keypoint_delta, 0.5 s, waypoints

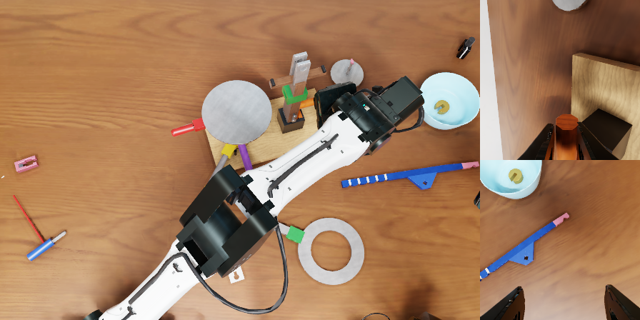R 405 699 202, 26 82 50, 89 0 -46, 49. L 152 801 399, -21 71 67, 19 70 -69, 14. Camera 898, 0 94 33, 100 0 0

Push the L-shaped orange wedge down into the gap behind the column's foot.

R500500500496500502504499498 L500524501497489510502508490
